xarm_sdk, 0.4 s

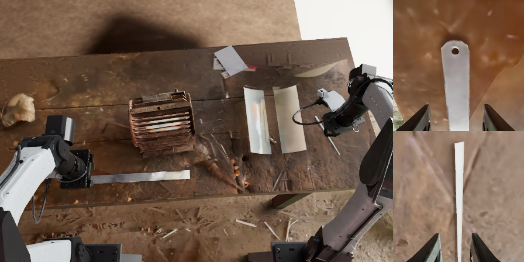R 359 -420 36, -3 0 -100, 38 -92 -1, 27. L 219 304 43, 1 -10 -99, 100 3 1, 44. Camera 5 9 872, 39 -1 -92, -1 -100 1
right.set_servo_cartesian([358.7, -420.3, 35.6, -179.2, 1.4, 22.5])
right.set_gripper_position(232)
left.set_servo_cartesian([218.8, 304.5, 42.9, 179.4, 6.0, 91.4])
left.set_gripper_position(379)

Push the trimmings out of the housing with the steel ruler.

right.set_servo_cartesian([358.7, -420.2, 35.6, -179.2, 1.4, 22.5])
right.set_gripper_position(223)
left.set_servo_cartesian([217.3, 304.3, 39.3, 179.9, 6.4, 92.0])
left.set_gripper_position(369)
